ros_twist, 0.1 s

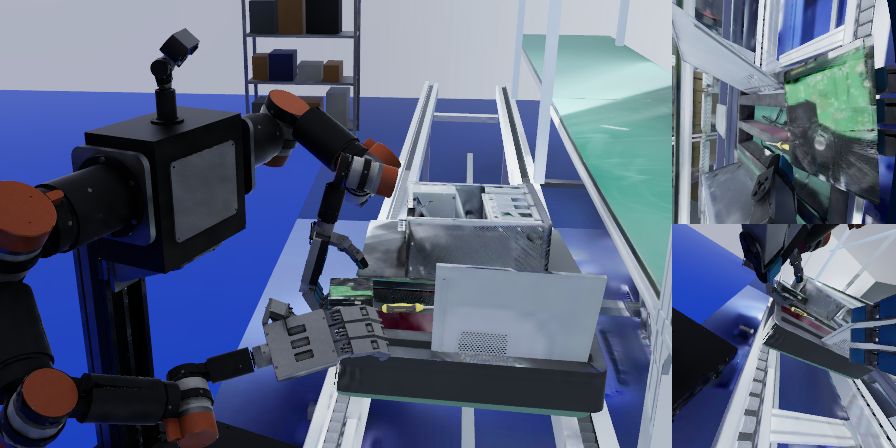R 483 -95 223, -32 72 -62, -95 -25 20, 122, tips -101 -39 148, -151 -184 137, -123 -202 134, -93 -218 133. L 427 208 204, 85 39 -36, -7 -60 -80, 54, tips -102 61 138, -108 129 141, -80 143 138, -51 156 134. Base. Head 26 43. Camera 1104 -1265 935, -42 84 -34, 89 45 0

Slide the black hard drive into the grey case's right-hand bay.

right_twist: {linear: {x: 0.000, y: 0.000, z: 0.000}, angular: {x: 0.00, y: 0.00, z: 0.00}}
right_gripper: {position: 0.125}
right_thumb: {thumb_x: 0.000, thumb_y: 0.000, thumb_z: 0.000}
right_index: {index_x: 0.000, index_y: 0.000, index_z: 0.000}
right_middle: {middle_x: 0.000, middle_y: 0.000, middle_z: 0.000}
right_ring: {ring_x: 0.000, ring_y: 0.000, ring_z: 0.000}
left_twist: {linear: {x: 0.000, y: 0.000, z: 0.000}, angular: {x: 0.00, y: 0.00, z: 0.00}}
left_gripper: {position: 0.054}
left_thumb: {thumb_x: 0.000, thumb_y: 0.000, thumb_z: 0.000}
left_index: {index_x: 0.000, index_y: 0.000, index_z: 0.000}
left_middle: {middle_x: 0.000, middle_y: 0.000, middle_z: 0.000}
left_ring: {ring_x: 0.000, ring_y: 0.000, ring_z: 0.000}
cmd_vel: {linear: {x: 0.028, y: -0.040}, angular: {z: 0.02}}
head: {pan: 0.00, tilt: 0.00}
